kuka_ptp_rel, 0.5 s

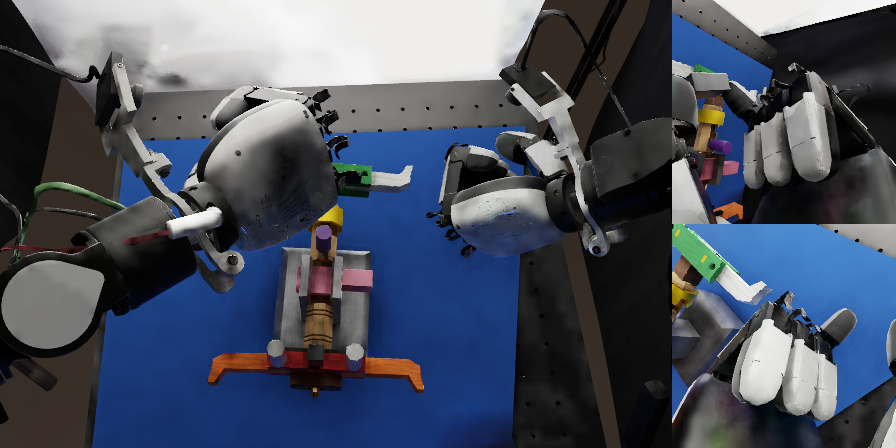R joints -23 -71 93 58 -55 123, 564 -148 68, 59 -18 -79, 34 -82 45, 24, tips 46 99 66, 49 48 71, 27 75 4, 40 74 -11, 54 71 -26. L joints 11 -56 49 125 1 -2, 498 84 187, 36 0 -93, 30 -95 11, 24, tips 30 -100 71, 28 -52 73, 13 -73 13, 26 -76 -3, 41 -77 -15. Camera 174 17 684, 46 -1 -89, -2 -100 0

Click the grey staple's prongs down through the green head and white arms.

R: GRIP(29.4)
L: PTP_REL {A1 0.97, A2 -11.19, A3 13.27, A4 -18.14, A5 -16.20, A6 34.96}
L: GRIP(0.0)
